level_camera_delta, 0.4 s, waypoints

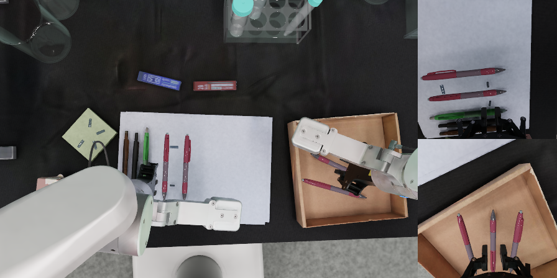R 265 549 -31, 0 100 0, 42 0 91, 19. L -98 550 -69, 0 100 0, -13 0 -99, 13. Camera 594, 2 100 4, 100 -2 0

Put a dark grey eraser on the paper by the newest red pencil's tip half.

R500500500500500500501 L499531500501504500501
